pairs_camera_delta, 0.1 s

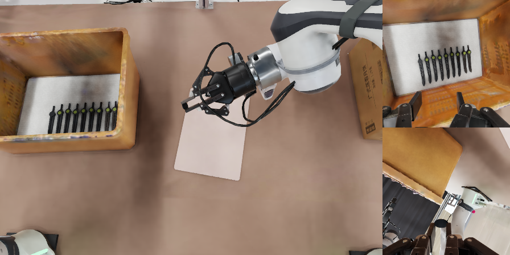R -8 -57 642, -89 41 22, 45 87 20, 20. L -515 -127 625, 34 30 89, 93 -1 -36, 56. Camera 853, -6 -33 -94

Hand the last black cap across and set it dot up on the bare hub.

R: position x=-12 y=-70 z=-25 rotation rx=+2.7 ry=-23.8 rz=+8.1 grip=-20 | L: position x=+79 y=-29 z=-40 rotation rx=+3.8 ry=+18.6 rz=+3.9
